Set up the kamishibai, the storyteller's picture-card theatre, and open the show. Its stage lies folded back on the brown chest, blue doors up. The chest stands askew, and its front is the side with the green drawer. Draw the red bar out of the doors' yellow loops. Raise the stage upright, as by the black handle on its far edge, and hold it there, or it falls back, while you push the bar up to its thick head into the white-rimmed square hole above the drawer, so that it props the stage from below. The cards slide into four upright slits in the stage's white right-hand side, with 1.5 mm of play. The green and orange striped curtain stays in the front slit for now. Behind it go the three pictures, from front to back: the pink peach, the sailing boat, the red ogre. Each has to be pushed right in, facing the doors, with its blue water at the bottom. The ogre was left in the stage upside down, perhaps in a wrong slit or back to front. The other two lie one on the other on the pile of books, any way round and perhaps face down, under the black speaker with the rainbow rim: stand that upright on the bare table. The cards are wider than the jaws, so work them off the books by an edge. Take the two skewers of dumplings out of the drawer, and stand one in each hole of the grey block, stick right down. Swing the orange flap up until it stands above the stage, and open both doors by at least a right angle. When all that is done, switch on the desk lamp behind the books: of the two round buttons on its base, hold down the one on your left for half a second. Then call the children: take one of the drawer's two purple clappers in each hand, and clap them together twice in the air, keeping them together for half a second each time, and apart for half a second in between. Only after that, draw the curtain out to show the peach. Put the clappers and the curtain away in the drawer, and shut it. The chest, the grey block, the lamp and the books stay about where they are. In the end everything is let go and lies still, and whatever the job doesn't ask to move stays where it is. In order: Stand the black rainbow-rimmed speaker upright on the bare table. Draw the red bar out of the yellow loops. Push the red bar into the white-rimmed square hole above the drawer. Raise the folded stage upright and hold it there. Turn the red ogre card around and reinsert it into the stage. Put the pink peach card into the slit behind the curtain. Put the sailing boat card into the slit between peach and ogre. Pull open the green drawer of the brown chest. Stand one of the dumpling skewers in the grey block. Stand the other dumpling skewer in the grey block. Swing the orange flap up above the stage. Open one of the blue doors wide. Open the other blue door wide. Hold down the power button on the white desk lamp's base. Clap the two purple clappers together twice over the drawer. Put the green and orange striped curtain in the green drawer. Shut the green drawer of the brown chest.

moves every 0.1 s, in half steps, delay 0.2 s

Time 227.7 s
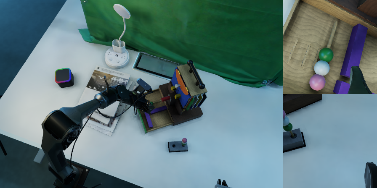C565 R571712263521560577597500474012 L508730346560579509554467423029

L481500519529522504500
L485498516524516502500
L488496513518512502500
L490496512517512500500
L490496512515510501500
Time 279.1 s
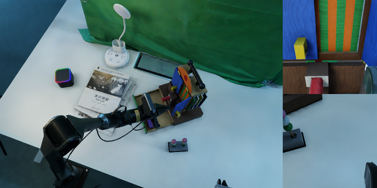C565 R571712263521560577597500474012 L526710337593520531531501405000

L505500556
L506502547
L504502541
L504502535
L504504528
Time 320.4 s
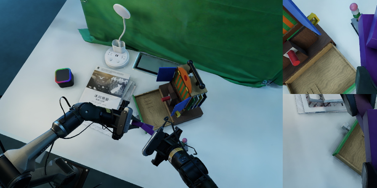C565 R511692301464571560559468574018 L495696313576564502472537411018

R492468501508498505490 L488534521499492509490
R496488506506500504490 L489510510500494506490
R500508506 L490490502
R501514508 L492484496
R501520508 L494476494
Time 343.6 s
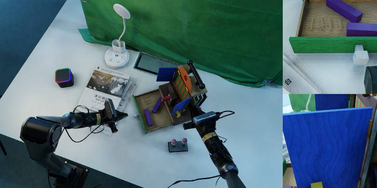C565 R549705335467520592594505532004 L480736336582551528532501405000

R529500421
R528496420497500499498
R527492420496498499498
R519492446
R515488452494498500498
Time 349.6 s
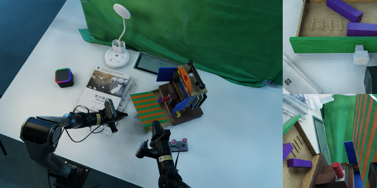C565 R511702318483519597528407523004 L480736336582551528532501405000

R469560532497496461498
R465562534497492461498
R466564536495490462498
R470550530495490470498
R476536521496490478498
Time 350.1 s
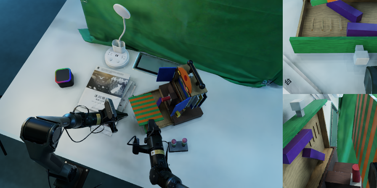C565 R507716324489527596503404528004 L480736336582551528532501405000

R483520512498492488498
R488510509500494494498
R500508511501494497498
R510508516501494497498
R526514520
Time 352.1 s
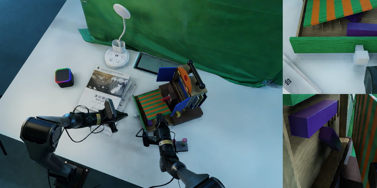C565 R518728334489531594491405530004 L480736336582551528532501405000

R494504500
R494504500
R494502502
hold
hold
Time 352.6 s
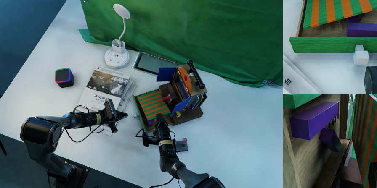C565 R518728334488531594490405530004 L480736336582551528532501405000

hold
hold
R499504503
R499510503502502499498
R499518503
R497520503503504501498
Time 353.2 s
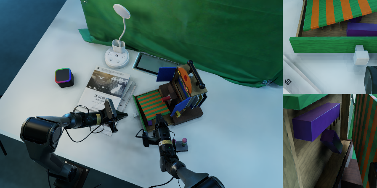C565 R517729334488531594490405530004 L480736336582551528532501405000

R494514502
R494506502
R494498502
R496496501
R496496501
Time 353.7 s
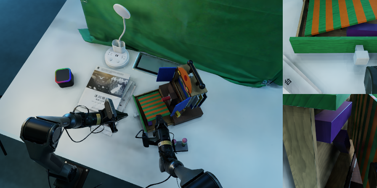C565 R518733334490531595489405530004 L480736336582551528532501405000

R496496501
R496496501501500502534
R498498501501500502534
R499504498500500500523
R501508496
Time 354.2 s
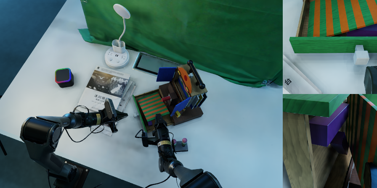C565 R517732335489530595490405529023 L480736336582551528532501405000

R503508484
R505506473
R507502459
R508496452
R508488450
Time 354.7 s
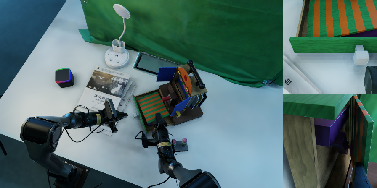C565 R517732333489529595490405528036 L480736336582551528532501405000

R508488452
R510490458
R511492464
R509496471
R508498474
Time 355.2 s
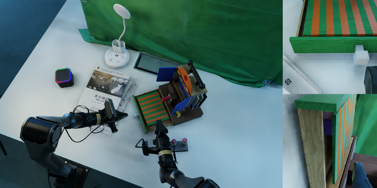C565 R518730325489529595491404528036 L480736336582551528532501405000

R506498476
R508498476
R508498476
R509498478
R507500483
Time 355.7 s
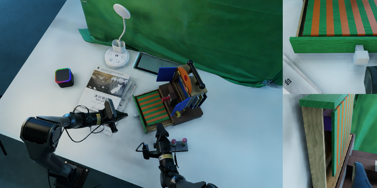C565 R518729321489529595491404528036 L480736336582551528532501405000

R506502487
R505502492
R505504492
R506504494
R506504494
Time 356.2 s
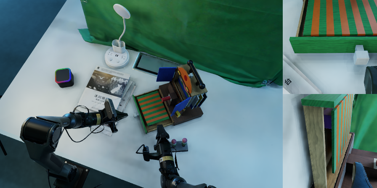C565 R518728319489529595491404528036 L480736336582551528532501405000

R504502494
R503502497
hold
hold
hold
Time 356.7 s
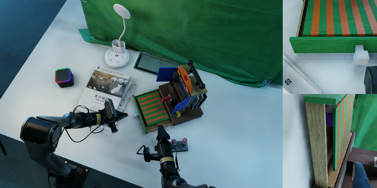C565 R519728318490529595491404528036 L480736336582551528532501405000

hold
L510518503
L517536505499502498500
L522548507
L526546508
L525524510506504500500
L520518508
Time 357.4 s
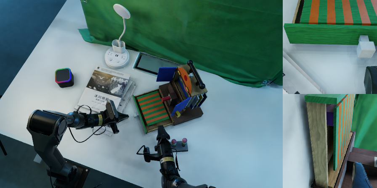C565 R519728318490529595490405528036 L482742336582551527533499405000

L520514508
L529504511
L540500515
L545500518
L557498522
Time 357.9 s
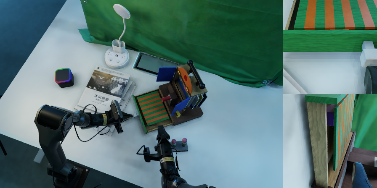C565 R519728318490529595490405528036 L486745337582551527531500405000

L566496525
L571496525
L573496527501500497500
L573494527
L568494524
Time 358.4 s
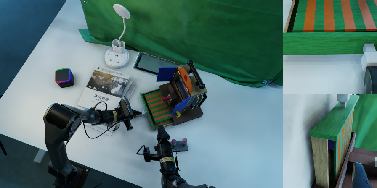C565 R519728318490529595490405528036 L498745341582551527531500405000

L551494518
L543494514
L541494513
L539494514
L536494511
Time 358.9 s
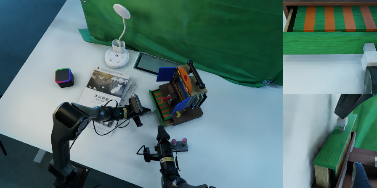C565 R519728318490529595490405528036 L508745345582551527531500405000

L529494511
L527494509
L526494508
L526492508
L526492508
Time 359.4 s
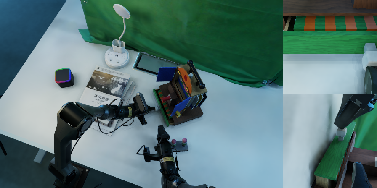C565 R519728318490529595490405528036 L513745347582551527531500405000

L521492505
L516492503
L511492502
L511492500
L511492500
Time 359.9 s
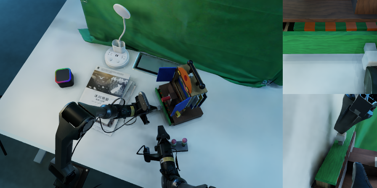C565 R519728318490529595490405528036 L515745348582551527532500405000

L511492502
L509494501
L506494500
L504494501
L504496499
L502496499
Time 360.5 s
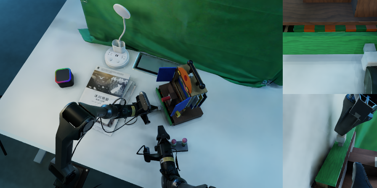C565 R519728318490529595490405528036 L516745348582551527531500405000

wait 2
L505498502
L510498503
L512498504
L512500504
L510504505
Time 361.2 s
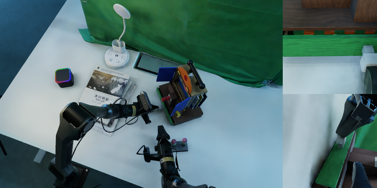C565 R519728318490529595490405528036 L517744348582550527531501405000

L510508505
L510510503
L500500500500500500500
hold
L499500498
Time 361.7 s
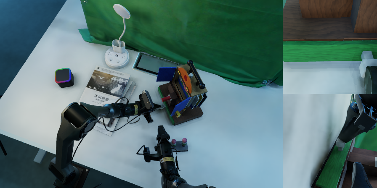C565 R519728318490529595490405529036 L520743349583549528531501405000

L497500499
L495500498
L495498498
L492498496
L492498496
L488496496
L481494494
L466482489
L453474487
L438458482
L431446478
L432448478
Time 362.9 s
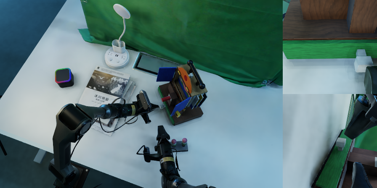C565 R519729318490529595490405529036 L516739347583548528531501405000

L441456479
L459478485497500503540
L473492491497500503540
L481504494498500505529
L486508497498500505510
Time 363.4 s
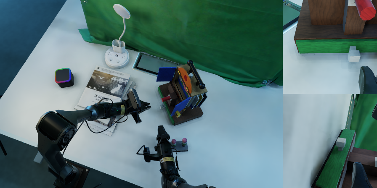C565 R519729318490529595490405529036 L506728344584547528531501405021

L487508498
L485508499
L485508501
L487508500
L492506501
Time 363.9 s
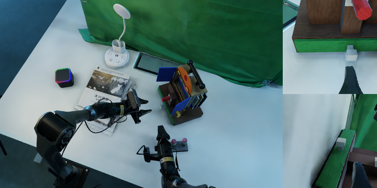C565 R519729318490529595490405529036 L506728344584548527530500405040

L496504499
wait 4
R499494496
R497490492
R496478482
R492470473
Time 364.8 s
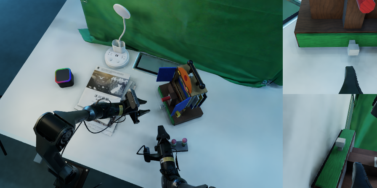C565 R519728318489529595490405528036 L504729344583550527531501405040

R496464459
R499464449
R504470452
R505478460
R504486471
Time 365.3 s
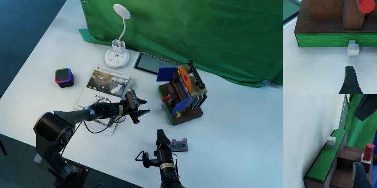C565 R518721311489529595491404528036 L504729344583550527531501405040

R504490475
R503492480
R503494484
R502494487
R501494485497500499500
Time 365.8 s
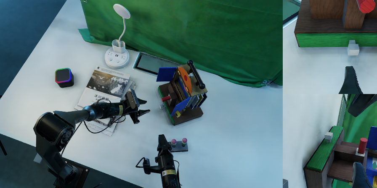C565 R519717305490529595491404528036 L504729344583550527531501405040

R501494485
R502496487
R502500493
hold
hold
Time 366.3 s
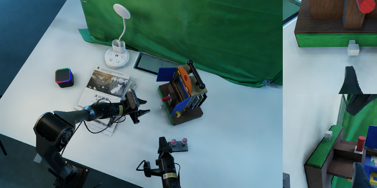C565 R519716303489529595491405528036 L504729344583550527531501405040

hold
hold
hold
hold
hold
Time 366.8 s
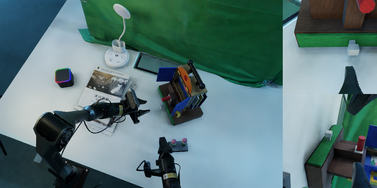C565 R519716303490529595491405528036 L504729344583550527531501405040

hold
hold
hold
hold
hold
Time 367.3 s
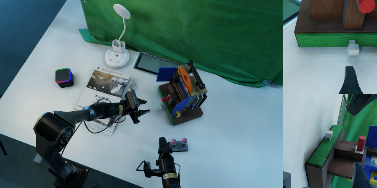C565 R519716302489530595491405529036 L504729344583550527531501405040

hold
hold
hold
hold
hold
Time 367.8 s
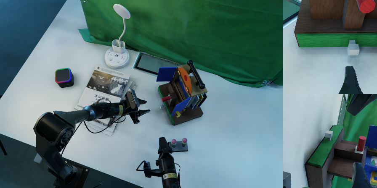C565 R519716302489530595491405529036 L504729344583550527531501405040

done
